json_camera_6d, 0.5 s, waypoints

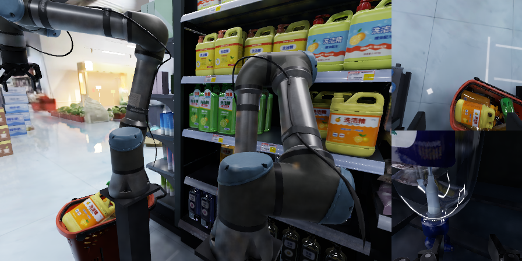R 532 155 800, 86 -38 33, -42 -18 89, 54. L -713 -165 800, -24 85 47, 53 -29 80, 88. Camera 538, 0 -98 -21
{"right": {"position": [0.532, 0.155, 0.800], "rotation": [0.275, 0.907, 0.317, -0.421, -0.183, 0.888], "gripper": 0.054}, "left": {"position": [-0.713, -0.165, 0.800], "rotation": [-0.817, -0.435, 0.378, 0.526, -0.292, 0.799], "gripper": 0.088}}

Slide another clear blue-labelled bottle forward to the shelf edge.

{"right": {"position": [0.499, 0.126, 0.948], "rotation": [0.137, 0.927, 0.349, -0.758, -0.129, 0.639], "gripper": 0.054}, "left": {"position": [-0.713, -0.165, 0.800], "rotation": [-0.818, -0.435, 0.377, 0.525, -0.293, 0.800], "gripper": 0.088}}
